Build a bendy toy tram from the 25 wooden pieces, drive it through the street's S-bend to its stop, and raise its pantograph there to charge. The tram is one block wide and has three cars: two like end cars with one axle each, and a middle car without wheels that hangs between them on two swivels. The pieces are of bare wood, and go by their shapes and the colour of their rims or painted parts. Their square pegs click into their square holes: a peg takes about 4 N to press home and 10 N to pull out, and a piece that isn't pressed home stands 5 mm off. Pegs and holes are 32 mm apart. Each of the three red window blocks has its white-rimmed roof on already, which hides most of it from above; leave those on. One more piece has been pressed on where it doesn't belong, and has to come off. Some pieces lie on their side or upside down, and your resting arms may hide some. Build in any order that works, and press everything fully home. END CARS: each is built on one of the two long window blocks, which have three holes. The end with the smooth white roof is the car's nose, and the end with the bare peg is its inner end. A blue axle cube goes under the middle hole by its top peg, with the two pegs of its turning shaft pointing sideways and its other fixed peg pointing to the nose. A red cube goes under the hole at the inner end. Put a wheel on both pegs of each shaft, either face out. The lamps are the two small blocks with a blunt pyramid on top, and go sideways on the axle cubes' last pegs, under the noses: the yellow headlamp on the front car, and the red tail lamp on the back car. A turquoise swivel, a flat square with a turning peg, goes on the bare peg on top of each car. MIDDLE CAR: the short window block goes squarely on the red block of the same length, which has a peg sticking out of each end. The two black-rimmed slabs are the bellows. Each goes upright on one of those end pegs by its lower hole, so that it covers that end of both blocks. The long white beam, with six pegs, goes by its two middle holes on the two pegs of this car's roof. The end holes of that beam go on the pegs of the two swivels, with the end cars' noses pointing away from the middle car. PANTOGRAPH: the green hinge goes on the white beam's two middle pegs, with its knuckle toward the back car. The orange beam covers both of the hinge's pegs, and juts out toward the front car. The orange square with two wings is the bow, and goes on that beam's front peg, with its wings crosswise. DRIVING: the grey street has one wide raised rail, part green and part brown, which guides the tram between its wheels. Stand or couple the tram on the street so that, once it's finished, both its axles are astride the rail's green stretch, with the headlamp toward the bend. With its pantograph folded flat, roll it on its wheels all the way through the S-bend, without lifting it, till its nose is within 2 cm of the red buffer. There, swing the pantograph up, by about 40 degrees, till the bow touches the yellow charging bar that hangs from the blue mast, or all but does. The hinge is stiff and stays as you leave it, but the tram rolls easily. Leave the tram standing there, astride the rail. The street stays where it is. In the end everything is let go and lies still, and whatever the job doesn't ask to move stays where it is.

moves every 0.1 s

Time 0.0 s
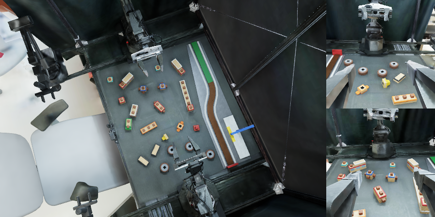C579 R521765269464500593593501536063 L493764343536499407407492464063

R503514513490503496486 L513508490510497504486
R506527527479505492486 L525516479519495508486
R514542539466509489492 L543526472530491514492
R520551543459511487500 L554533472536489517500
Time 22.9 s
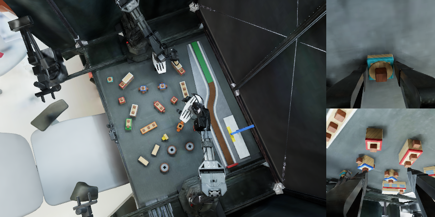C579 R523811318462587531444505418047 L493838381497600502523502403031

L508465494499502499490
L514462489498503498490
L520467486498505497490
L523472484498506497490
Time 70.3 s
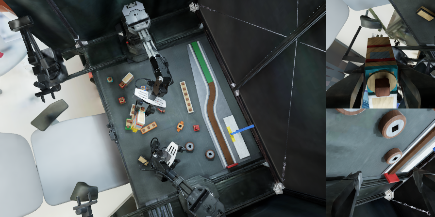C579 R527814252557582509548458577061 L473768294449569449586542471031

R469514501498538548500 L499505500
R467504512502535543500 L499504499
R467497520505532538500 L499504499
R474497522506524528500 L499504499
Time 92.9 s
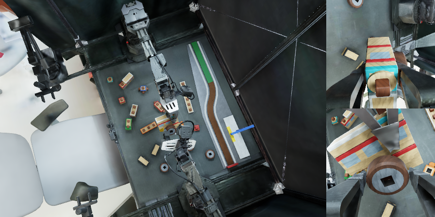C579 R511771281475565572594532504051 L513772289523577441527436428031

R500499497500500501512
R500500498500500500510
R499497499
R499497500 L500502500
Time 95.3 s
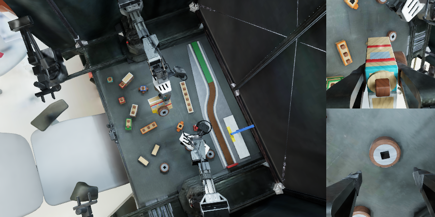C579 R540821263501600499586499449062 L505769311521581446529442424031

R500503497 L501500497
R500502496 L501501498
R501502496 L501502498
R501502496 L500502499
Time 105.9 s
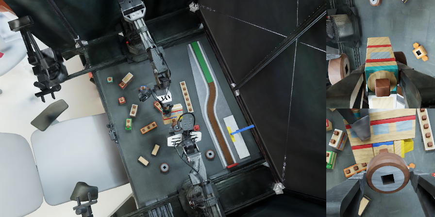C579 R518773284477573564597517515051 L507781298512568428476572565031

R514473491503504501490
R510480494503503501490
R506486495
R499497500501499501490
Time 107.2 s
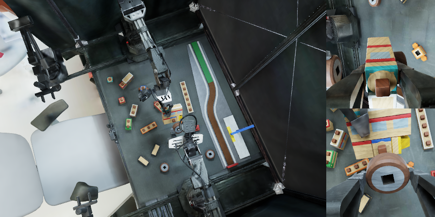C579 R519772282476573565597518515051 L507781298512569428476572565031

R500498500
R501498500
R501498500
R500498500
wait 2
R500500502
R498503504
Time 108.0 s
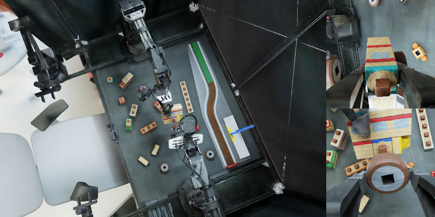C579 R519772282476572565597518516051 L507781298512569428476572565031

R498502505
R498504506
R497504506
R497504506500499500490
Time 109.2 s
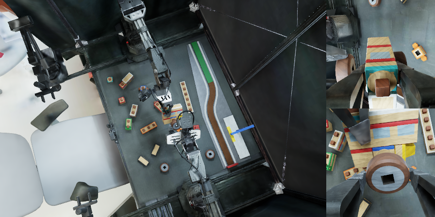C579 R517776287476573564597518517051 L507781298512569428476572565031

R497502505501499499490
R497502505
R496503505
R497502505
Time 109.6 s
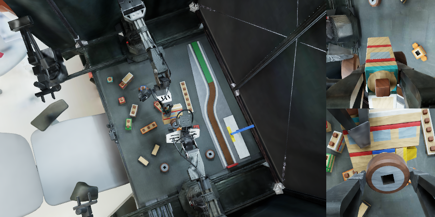C579 R516777288476573564597517517051 L507781298512569428476572565031

R497501503
R498500503
R498500502
R498500502
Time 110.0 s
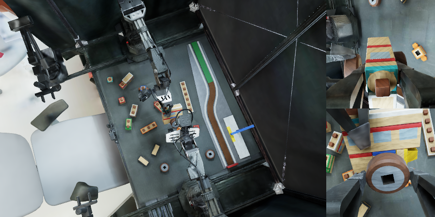C579 R516778289476573564597517517051 L507781298512569428476572565031

R498500502
R498500502
R498500502
R498500502
R498500503
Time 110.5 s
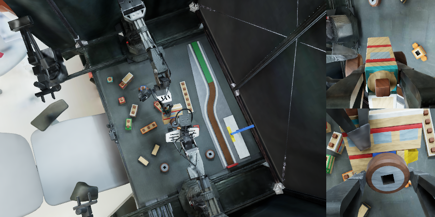C579 R516778289476573564597517517051 L507781298512569428476572565031

R497501503
R498502503
R498501502
R499501502
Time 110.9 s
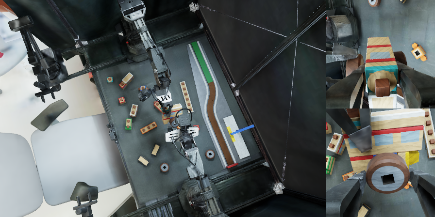C579 R516778290476572565597517518051 L507781298512569429476572565031

hold
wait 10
R500502501 L501497499499500500490
R499504502 L502494497498500499490
R499505503 L502492497497500499490
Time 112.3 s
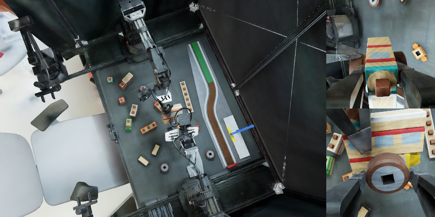C579 R515779291476573564597517518051 L507781298512569428475572565031

R499504502 L502492497497500499490
R500505502 L503491496496500498490
R499505501499500500490 L503488495496500497490
R499506501 L503486494495500497490
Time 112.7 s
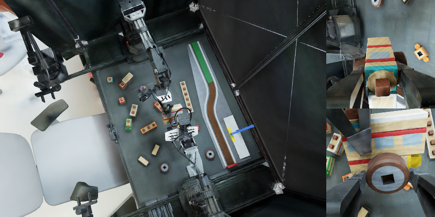C579 R515779291476573564597517518051 L507780297512568427476573564031

R499506501 L503487495496500497490
R500506501 L504487495496500497490
R500506501 L503487495496500497490
R500505501 L503490497497500498490
R500504501 L502493498
R500503502 L502495499499500499490
R500502502 L501498500
L501501501501500500490
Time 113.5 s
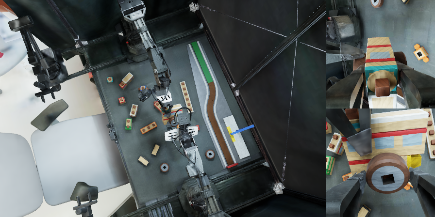C579 R515779291475573564597517518051 L507780297512568427476573564031

R501501501500500500490 L501503502
L500503501502500500490
R501499498 L500502501
R502497496
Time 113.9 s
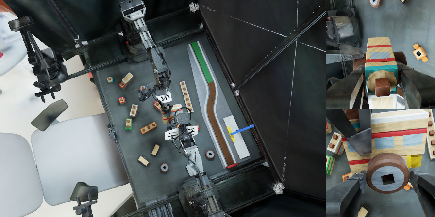C579 R515779291475573564597517519051 L507780297512568428476572565031

R502497496 L501502501
R502499497 L501502501
R502499497 L500504502
R502500497 L500504502
R502499498 L501504502
R501500497 L500505502
R502500498 L500504502
R502500498 L500504502
R501500497 L500504502
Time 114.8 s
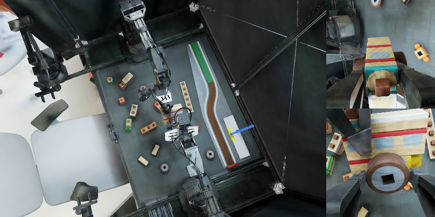C579 R515779291475573564597517519051 L507780297512568428476573564031

R502500497500501500514 L500504502
R501501498500501501512 L500504502
R501500498500501501510 L501504502
R501502499 L501503501
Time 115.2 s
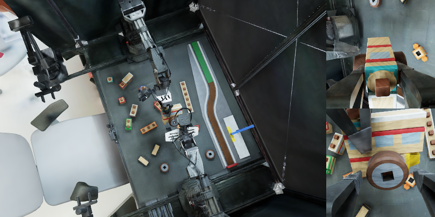C579 R515778290475572564597517518061 L507780298511569428476572565031

R501502500 L501502500
R501502500 L501502500
hold
R503492494 L510505504500490509490
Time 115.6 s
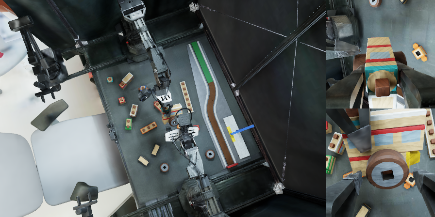C579 R515778290475573564597517518061 L507780298512569428473572565031

R505483488500499500500 L519509508501479519490
R507478483 L531515515502466529490
R506475483 L539520520503458534490
R505481490 L540518522503454534490
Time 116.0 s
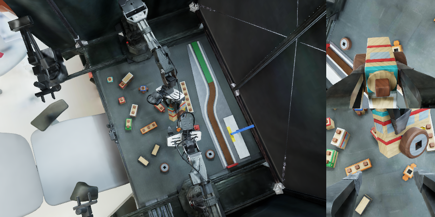C579 R518773284475573563597518518062 L517787304515576437425550543031

R502488497 L539517523503454533490
R501493501 L537517525502453532490
R500494503 L535516526501452531490
R500494503 L534515527501450529490
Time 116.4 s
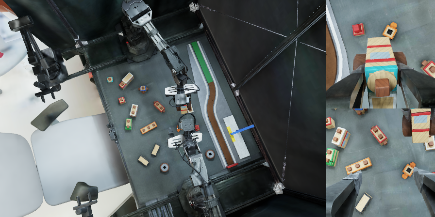C579 R518772283475573563597518518062 L529794314517585449402511485031

R500494503 L533515528501449528490
R500496502 L532513529501449526490
R499498501 L531513530501449525490
L530512531500447523490
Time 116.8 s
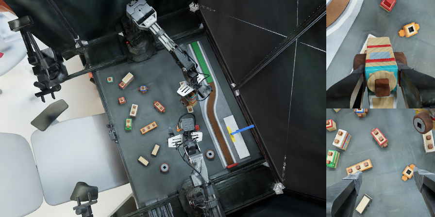C579 R518771284475573564597518519062 L539800324516591462436480426031

L530512531501447522490
L529511532501446520490
L528511534501446519490
L528510535501446517490
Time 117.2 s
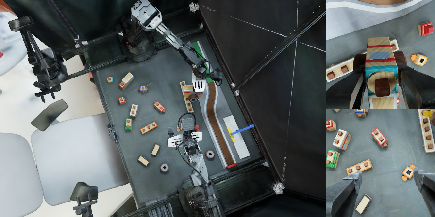C579 R518771284475573564597518519062 L549805336514595473507472404031

L528509536502445516490
L527509537502444515490
L525509537503444514490
L524509539503444512490
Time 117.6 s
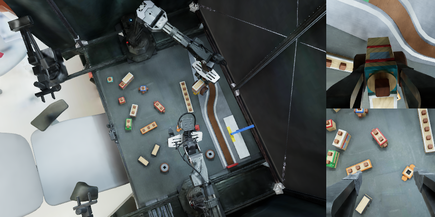C579 R518771284475573564597517519062 L558809349510598484575482436031

L524509540504444511490
L522510540504446510490
L520511540505448509490
L515511534504457507490
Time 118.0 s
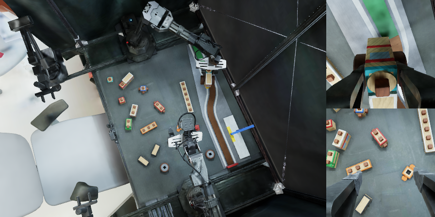C579 R518771284475573564597517519062 L565814362505600494600495500031

L512511527504466505490
L508515517502477504490
L505519510500485503490
L503513505499493502490
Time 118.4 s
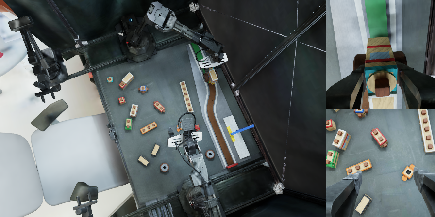C579 R518771284475573564597517519062 L568819368503600496596499529031

L499508502
L497504502
L497503502
L497503502
L497502502
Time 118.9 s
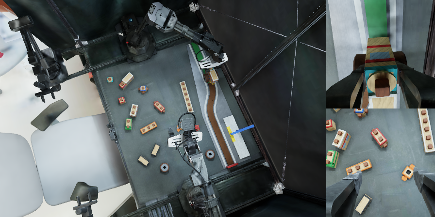C579 R518771284475573564597517519062 L569820368502600495595500530031

L497502502
L498501501
hold
hold
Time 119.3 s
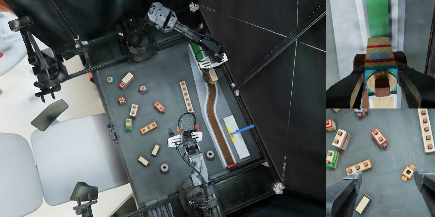C579 R518771284475573564597517519062 L568820369501600495595500530031

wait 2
L500503502
L501505503500499500490
L501507504
L502508504500498500490
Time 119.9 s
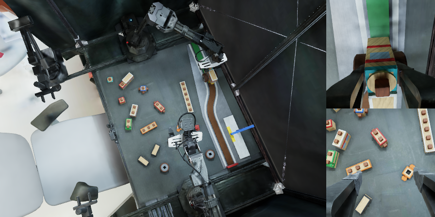C579 R518771284475573564597517519062 L568822369501600496595501531031

L501507503
L501506501
L501505501
L501504501
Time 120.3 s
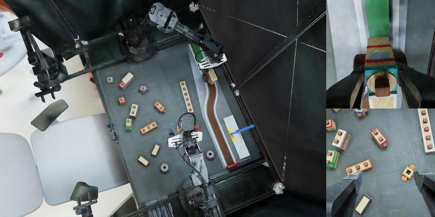C579 R518771284475573564597517519062 L568824370501600496595501531031

L501503501
L501502501
hold
L500501501
L501501501
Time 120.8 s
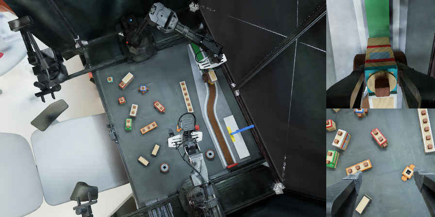C579 R518771284475573564597517519062 L568825370501600496595501531031

L501501501
L501501500
L500502500
L499504500
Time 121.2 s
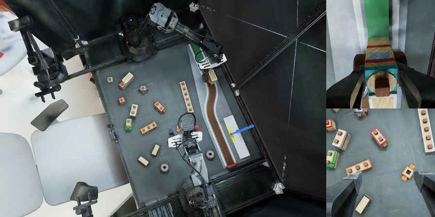C579 R518771284475573564597517519062 L568825370501600496595501532031

L500504500
L500505499
L500506499
L501505499
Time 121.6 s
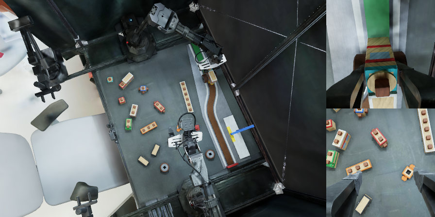C579 R518771284475573564597517519062 L568827370501600496595501532031

L500504499
L500503500
hold
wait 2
L500501500500500500517
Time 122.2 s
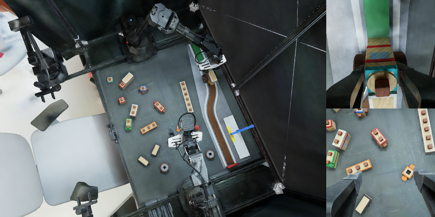C579 R518771284475573564597517519062 L568827370501600495595501532032

L500501500500500500517
L500501500500500500515
hold
hold
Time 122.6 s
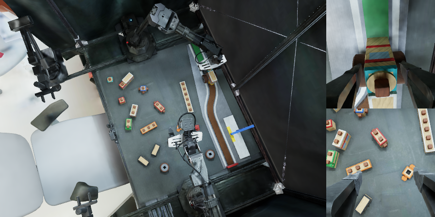C579 R518771284475573564597517519062 L569828370501600495595500532047

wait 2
L500486500
L500472500
L500460496500503499500
L500452491499505497500
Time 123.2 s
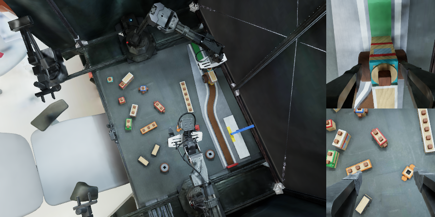C579 R518771284475573564597517519062 L567822370498600497595503532047

L485456475498514497500
L472462459498524497500
L457470443498533497500
L447477438498537498500
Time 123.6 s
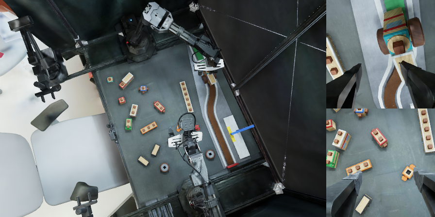C579 R518771284475573564597517519062 L557812358498600497600502504047

L439485441498539498500
L434491446498540499500
L431494453498540499500
L429495457498540498500
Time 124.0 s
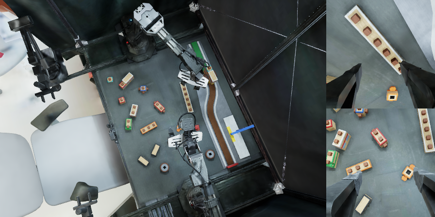C579 R518771284475573564597517519062 L534811340496600497590502457047

L426496463498541498500
L424497468498542499500
L422497475498542499500
L421498480499542499500
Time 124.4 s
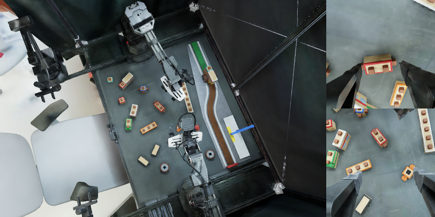C579 R518771284475573564597517519062 L508811330496600499558501419047

L418498487498544499500
L418499493498545500500
L418501501498545500500
L419502506498546500500
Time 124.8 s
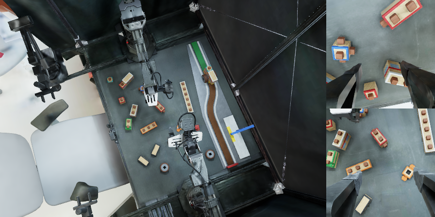C579 R518771284475573564597517519062 L480812329495600501507501400047

L420503514498547500500
L421503520498548500500
L423503529498549500500
L426504534498550500500
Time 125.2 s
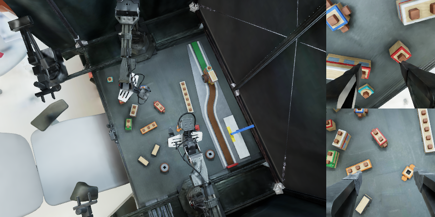C579 R518771284475573564597517519062 L453814338496600502450500413047

L431506541499551501500
L435507547499553501500
L444508549499550501500
L452509548499546501500
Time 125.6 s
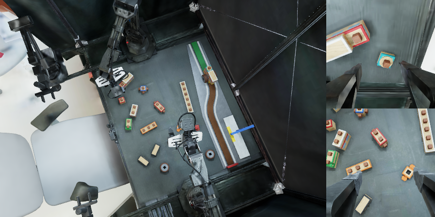C579 R518771284475573564597517519062 L431817354497600504409499459047

L466512539499536500500
L476514530499527499500
L486518514498515499500
L492522504498507498500
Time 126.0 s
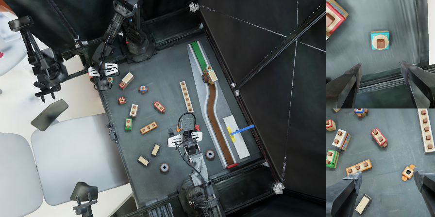C579 R518771284475573564597517519062 L424822363499600503401500486047

L496516500498503499500
L498509500
L497504501
L498503501
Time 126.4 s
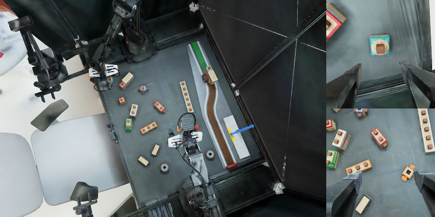C579 R518771284475573564597517519062 L424824363500600502401500487047

L498502501
L498502501
L497502501
L499502501
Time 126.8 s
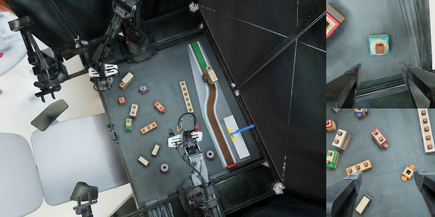C579 R518771284475573564597517519062 L423825363500600502401500488047

hold
hold
hold
L500511499501500499500
L500521498
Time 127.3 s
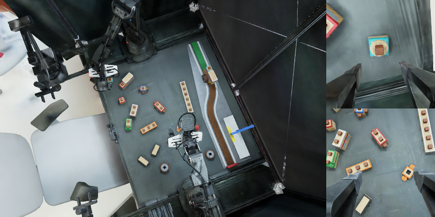C579 R518771284475573564597517519062 L423827363501600503401501489047

L500528499
L500531499500499500500
L500528499
L500524499
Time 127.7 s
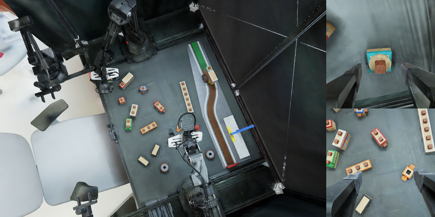C579 R518771284475573564597517519062 L423837363501600503401501488047

L500514500
L501506500
hold
hold
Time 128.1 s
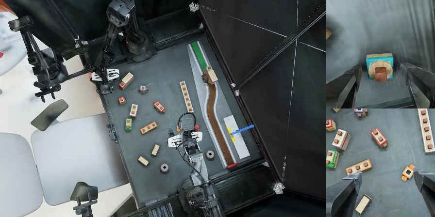C579 R518771284475573564597517519062 L423840363501600503401501488047

L501500500500499500460
L501500500500499500460
L501500500500500500466
L501500500500500500470
